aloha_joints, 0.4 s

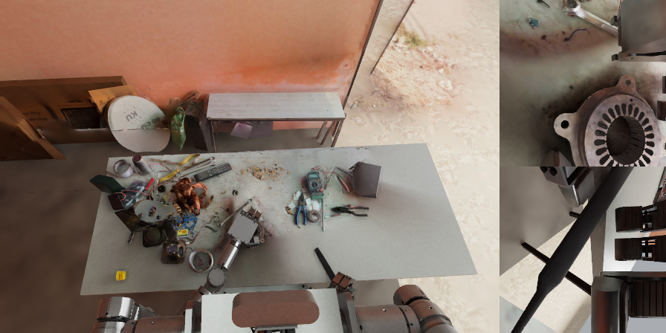R joints -135 115 -125 43 12 124 106, 131 -328 10, 42 -47 -78, -37 69 -62, 32, tips -59 -69 134, -65 -107 130, -41 -124 129, -6 -90 64. L joints -80 -94 -52 84 -78 11 -83, 378 41 20, -10 -1 -99, 99 -6 -10, 114, tips -61 54 145, -87 180 129, -67 208 124, -11 105 32. Camera 32 41 1298, 47 -1 -88, -5 -100 -1
[-1.388, -1.633, -0.900, 1.460, -1.363, 0.193, -1.448, 0.88, -0.061, 0.054, 0.145, -0.087, 0.180, 0.129, -0.067, 0.208, 0.124, -0.011, 0.105, 0.032, -2.354, 2.014, -2.188, 0.752, 0.205, 2.163, 1.847, 0.25, -0.059, -0.069, 0.134, -0.065, -0.107, 0.130, -0.041, -0.124, 0.129, -0.006, -0.090, 0.064]

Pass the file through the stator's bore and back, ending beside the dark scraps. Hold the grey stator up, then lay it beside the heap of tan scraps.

[-1.395, -1.629, -0.891, 1.452, -1.353, 0.206, -1.466, 0.88, -0.061, 0.054, 0.145, -0.087, 0.179, 0.129, -0.067, 0.208, 0.124, -0.011, 0.105, 0.032, -2.351, 2.021, -2.167, 0.756, 0.195, 2.147, 1.859, 0.26, -0.059, -0.070, 0.134, -0.065, -0.107, 0.130, -0.041, -0.124, 0.129, -0.006, -0.090, 0.064]
